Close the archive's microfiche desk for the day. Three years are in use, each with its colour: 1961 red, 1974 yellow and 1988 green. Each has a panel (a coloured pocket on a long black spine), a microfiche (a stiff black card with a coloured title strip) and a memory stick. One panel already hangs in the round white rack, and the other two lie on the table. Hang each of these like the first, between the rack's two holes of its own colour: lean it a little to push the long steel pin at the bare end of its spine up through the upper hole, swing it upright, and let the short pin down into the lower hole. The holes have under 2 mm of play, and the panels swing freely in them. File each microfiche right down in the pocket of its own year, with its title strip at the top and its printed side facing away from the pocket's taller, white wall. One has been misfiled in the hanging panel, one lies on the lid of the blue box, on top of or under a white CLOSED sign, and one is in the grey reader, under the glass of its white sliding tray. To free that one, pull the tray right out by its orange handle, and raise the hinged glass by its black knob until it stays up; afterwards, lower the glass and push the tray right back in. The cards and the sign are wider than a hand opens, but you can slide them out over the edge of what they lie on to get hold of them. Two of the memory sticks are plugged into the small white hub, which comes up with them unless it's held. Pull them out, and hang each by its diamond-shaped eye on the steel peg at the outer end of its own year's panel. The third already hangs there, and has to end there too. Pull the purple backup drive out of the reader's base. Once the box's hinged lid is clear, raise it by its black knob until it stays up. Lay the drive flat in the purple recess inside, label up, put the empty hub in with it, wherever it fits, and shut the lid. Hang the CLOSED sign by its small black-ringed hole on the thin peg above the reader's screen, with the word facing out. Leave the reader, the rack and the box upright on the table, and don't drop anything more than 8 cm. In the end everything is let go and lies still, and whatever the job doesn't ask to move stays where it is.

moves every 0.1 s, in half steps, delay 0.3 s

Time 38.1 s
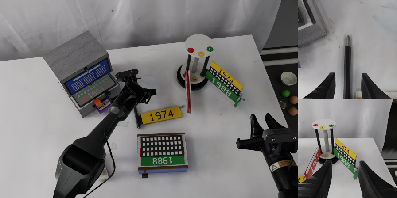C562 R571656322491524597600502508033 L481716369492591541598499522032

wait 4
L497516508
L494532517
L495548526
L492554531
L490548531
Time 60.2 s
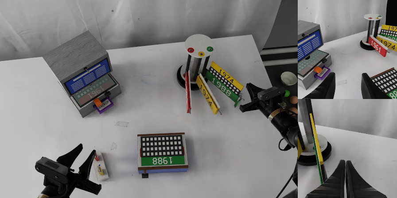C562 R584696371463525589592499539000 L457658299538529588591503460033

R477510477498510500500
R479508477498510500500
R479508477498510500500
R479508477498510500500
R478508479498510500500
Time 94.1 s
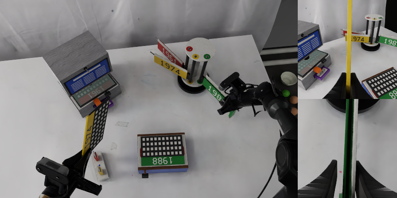C562 R565714363469587537580503560020 L458659299538529588591503459004

R475492493506532499500
R474492495506532499500
R474492495506530501500
R476492497506530501500
R476490499506528501500
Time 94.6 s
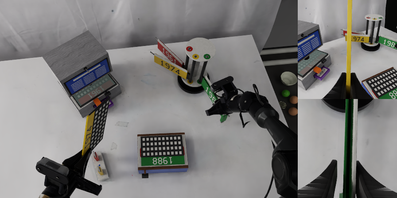C562 R559714360479588543592503540020 L458659299538529588591503459004

R476490499506526501500
R476490501506524501500
R476490501506524501500
R473490503506526501500
R471490503506526501500
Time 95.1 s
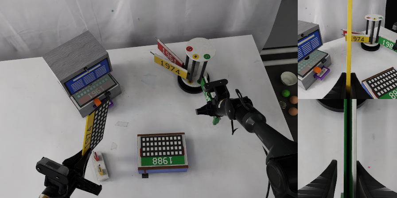C562 R554714358489588546598502521020 L458659299538529588591503459004

R471492503504526500500
R471494505502526500500
R481496504502518500500
R492498503502508500500
R498498504502502500514
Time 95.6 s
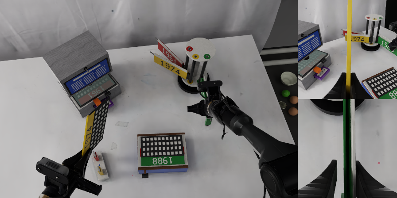C562 R548713358498587549600501503020 L458659299538529588591503459004

R500498504502500500514
R500498504502500500507
hold
hold
hold
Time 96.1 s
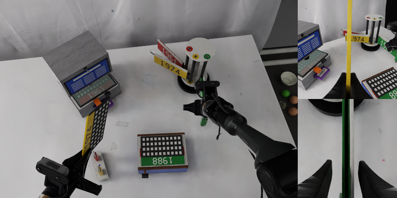C562 R546713358500587549600501497033 L458659299538529588591503459004

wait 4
R499474490
R499450478
R496426469500498502500
R492416465500496504500
R473430493512484516500
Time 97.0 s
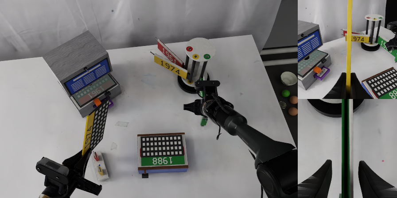C562 R547712358501587550600501497033 L458659299538529588591503459004

R455448521523476529500
R445466556540474535500
R448476578552480539500
R473482593563492528540
R494492566546500516540
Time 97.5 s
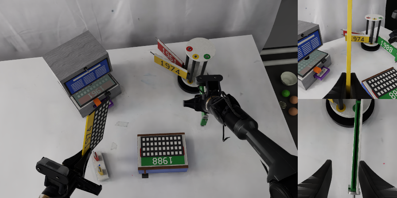C562 R541698358488581557599511506033 L458659299538529588591503459004

R504496535526508503526
R509494543532514498507
R522494553544526485500
R539494561554538472500
R543494542542536469500
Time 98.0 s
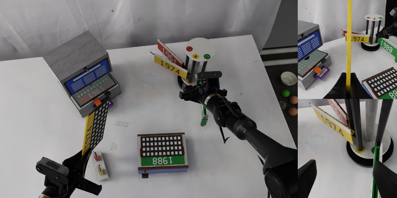C562 R536696370472558577596522518073 L458659299538529588591503459004

R539494525530530469500
R525496509514518482500
R514498502505510489500
R506498499
R504498498
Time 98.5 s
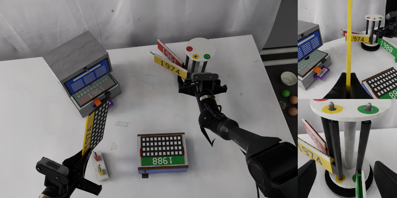C562 R541694381496534594600504503073 L458659299538529588591503459004

hold
hold
hold
hold
hold
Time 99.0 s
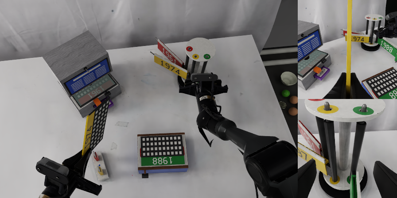C562 R542694381499533594600501500073 L458659299538529588591503459004

R498504516
R496510532
R497514544
R498518546
R503518543
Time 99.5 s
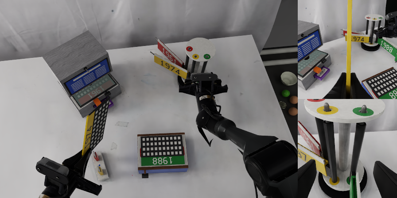C562 R542694382500533594600500500073 L458659299538529588591503459004

R501518538
R500516530
R501514524
R500510514
R501508508
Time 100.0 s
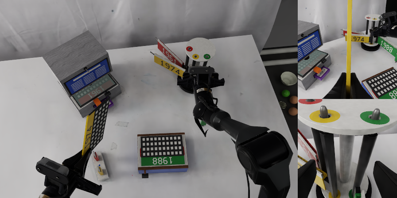C562 R542697390501532595600501499073 L458659299538529588591503459004

R500506504
R502506502
R502506502498498500494
R502506502498498500494
R500506502498498500489
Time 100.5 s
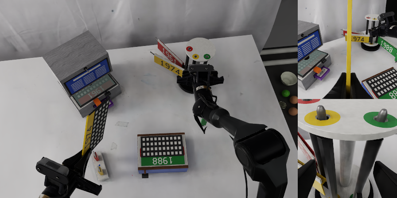C562 R542698393501532595600501499073 L458659299538529588591503459004

R500504500500498502489
R500502500500500502489
R500500500500500500489
R500502500500500500489
R498502498500500500489
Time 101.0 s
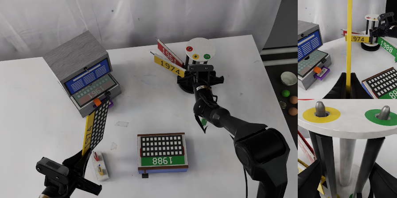C562 R542698393500533594600500500058 L458659299538529588591503459004

R496502498500500500489
R496502498500500500494
R498500498500500500494
R502500500500492500494
R502500502500486500505
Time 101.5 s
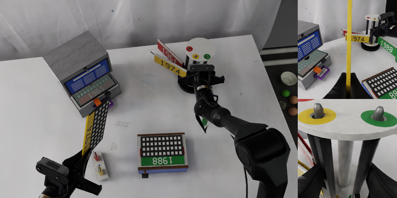C562 R542698393500533595600500500050 L458659299538529588591503459004

R500502504500480500500
R502502504498476500500
R502502504498476498500
R502500504498476498500
R502500502498476498500
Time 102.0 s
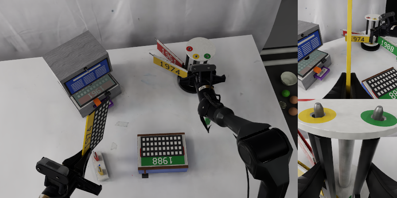C562 R542698394494532595600501507050 L458659299538529588591503459004

R502500502498476498500
R502500502498476498500
R502500504498478498500
R502500504498478498500
R503500506498478498500
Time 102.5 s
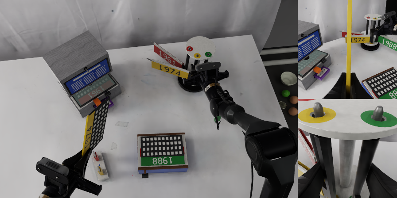C562 R543698395479532592598501522051 L458659299538529588591503459004

R503500506500478498500
R503500508500478498500
R503498508502478498500
R503498510502476498500
R503498510502476498500
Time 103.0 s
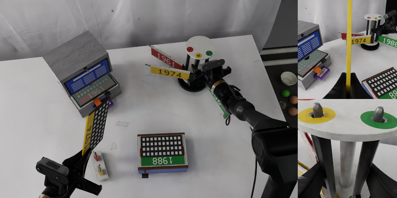C562 R544698396466533588593501536051 L458659299538529588591503459004

R503498510502476498500
R503498508502478498500
R503498508502478498500
R501498506502484500500
R500498504502492500500
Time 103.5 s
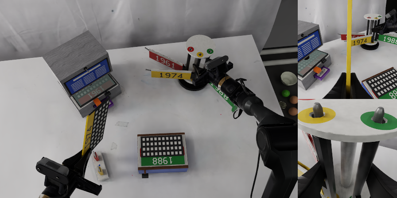C562 R545698397453533582587501549051 L458659299538529588591503459004

hold
hold
hold
hold
R500498502502490498500
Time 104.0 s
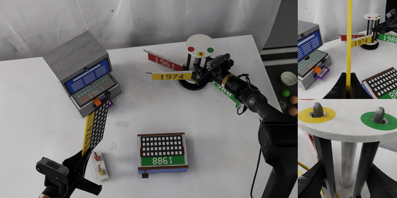C562 R545698398447533578583501556051 L458659299538529588591503459004

R500498502502482498500
R498498504502478498500
R498498502500476498500
R496498500500482498500
R496498498500490498500
R498498496500496498523
R498498496500498498523
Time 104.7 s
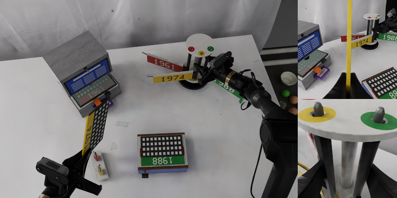C562 R545698399439533572577501564051 L458659299538529588591503459004

R498498498500498500514
R500496500
R500494500
R500494500
R500496500
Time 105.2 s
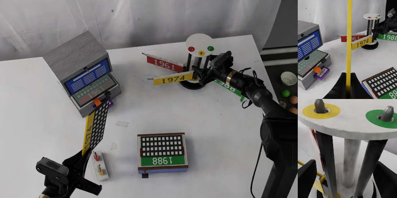C562 R545699399437534570574500567073 L458659299538529588591503459004

R500496500
R500496500
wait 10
R514486486
R528472471
R535468458498506496500
R538474454497512492500
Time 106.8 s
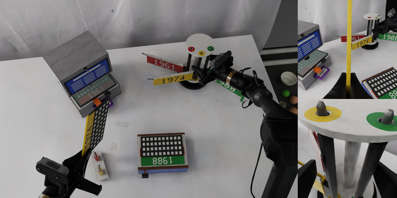C562 R545698398437533570574500567073 L458659299538529588591503459004

R517510460486530480500
R502546466478548467500
R467558472472556464500
R441552473470554464500
R412522495468548478460
